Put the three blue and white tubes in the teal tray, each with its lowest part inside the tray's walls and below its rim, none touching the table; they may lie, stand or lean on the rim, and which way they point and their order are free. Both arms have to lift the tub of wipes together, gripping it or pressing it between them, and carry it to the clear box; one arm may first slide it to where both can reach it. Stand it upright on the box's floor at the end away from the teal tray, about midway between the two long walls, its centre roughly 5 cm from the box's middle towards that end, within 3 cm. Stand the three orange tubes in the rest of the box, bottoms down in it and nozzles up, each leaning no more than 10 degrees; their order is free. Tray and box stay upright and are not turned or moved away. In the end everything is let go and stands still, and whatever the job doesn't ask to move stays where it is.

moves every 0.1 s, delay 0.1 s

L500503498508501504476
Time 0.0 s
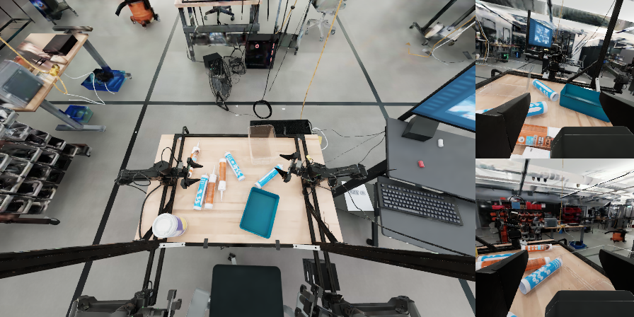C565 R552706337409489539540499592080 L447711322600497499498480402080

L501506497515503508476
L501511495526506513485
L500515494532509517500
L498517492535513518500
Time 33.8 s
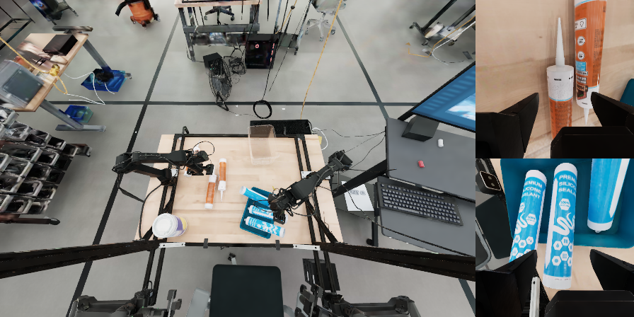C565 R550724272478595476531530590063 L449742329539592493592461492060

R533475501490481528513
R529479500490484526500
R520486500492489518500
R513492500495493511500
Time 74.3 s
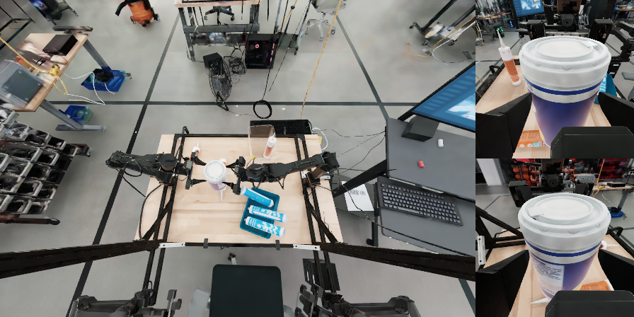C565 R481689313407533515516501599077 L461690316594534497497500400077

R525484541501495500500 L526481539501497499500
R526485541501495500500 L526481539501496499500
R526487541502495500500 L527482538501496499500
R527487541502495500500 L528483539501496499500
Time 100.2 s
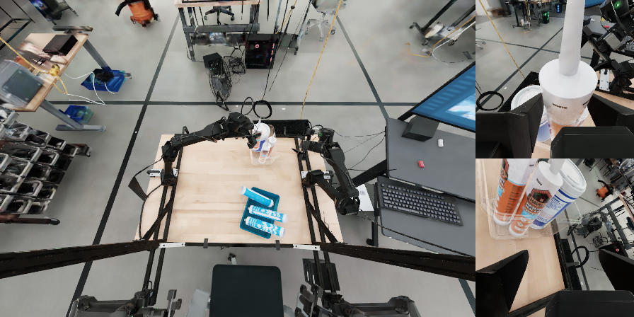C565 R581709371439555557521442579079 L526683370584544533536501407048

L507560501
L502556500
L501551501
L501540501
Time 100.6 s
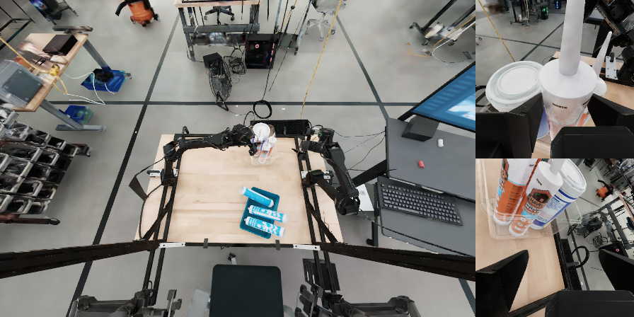C565 R581709371439555557521442579079 L529706371583545532536501407048

L501531500
L501519499
L501513500
L500508500499500500514
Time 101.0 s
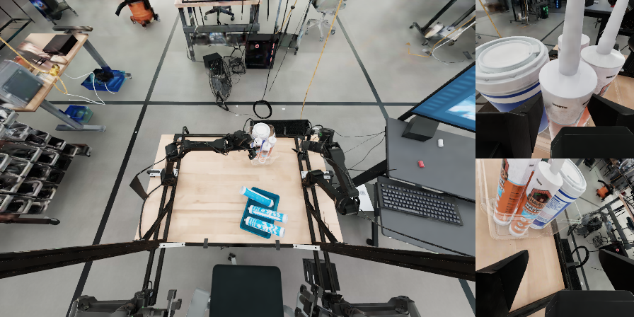C565 R581709371439555557521442579079 L529717371583545532536501407048

L500503500499500500509
L500501500500500500508
L499503500
L499505500
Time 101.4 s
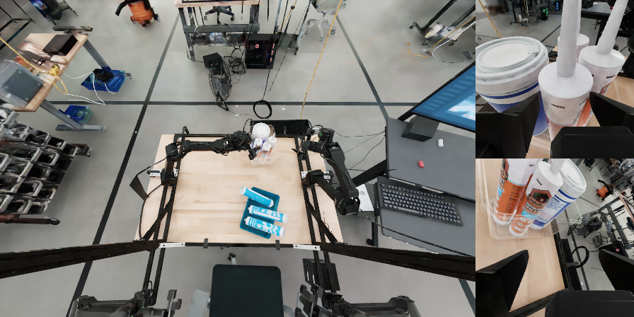C565 R581709371439555557521442579079 L529717371584544532536500407057

L500504500
L500503500
hold
hold
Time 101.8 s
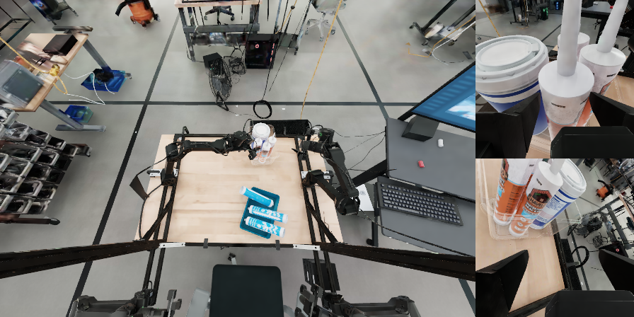C565 R581709371439555557521442579079 L529717371584544532536500407057

hold
hold
L493499498
L486498495
L471494491500499502523
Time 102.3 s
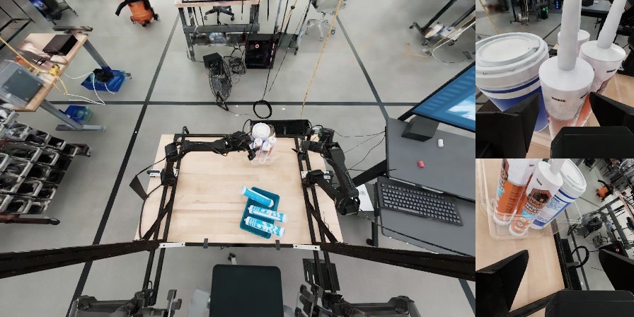C565 R581709371439555557521442579079 L527718370584545532536500407057

L460489487500499502523
L455479485500500501515
L454472485
L466475489
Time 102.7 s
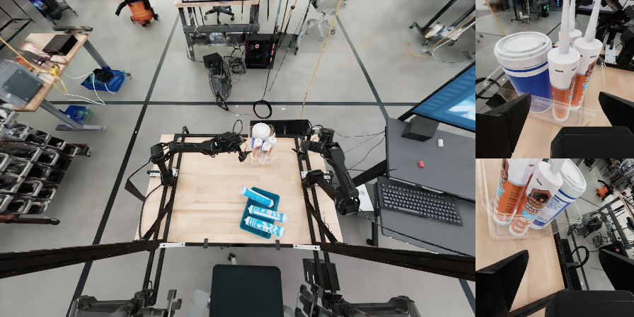C565 R581709371439555557521442579079 L512711365583546533536501407079

L478483493
L490493497
L496498499
hold
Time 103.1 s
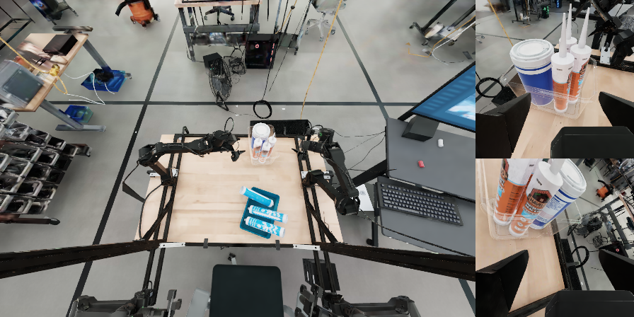C565 R581709371439555557521442579079 L504705363583546533536501407079

hold
hold
hold
hold
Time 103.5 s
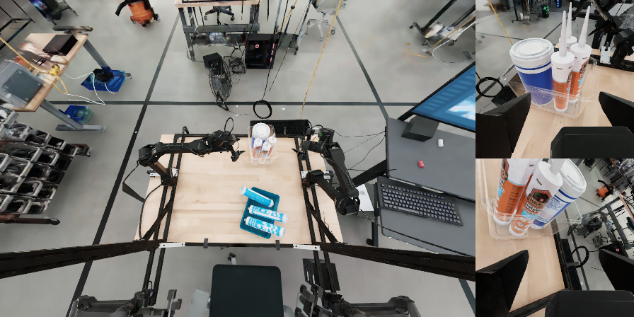C565 R581709371439555557521442579079 L504705363583546533536501407079

hold
hold
hold
hold
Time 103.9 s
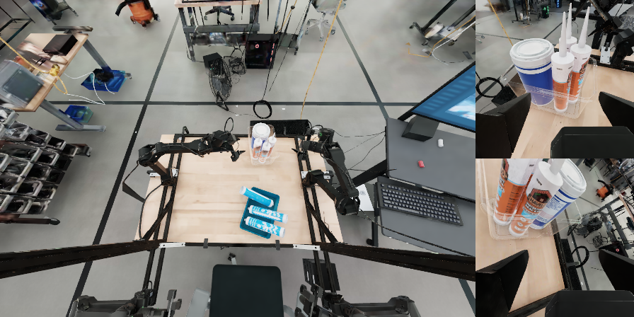C565 R581709371439555557521442579079 L504705363583546533536501407079

hold
hold
hold
hold
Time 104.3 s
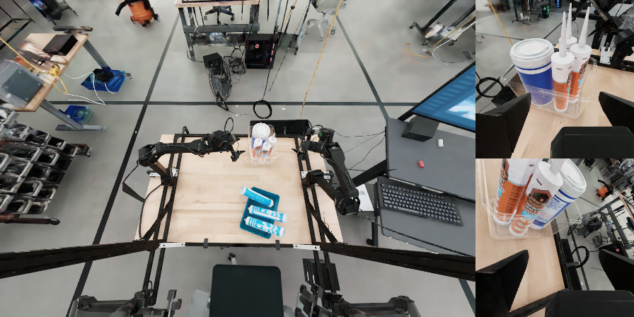C565 R581709371439555557521442579079 L504705363583546533536501407079

done
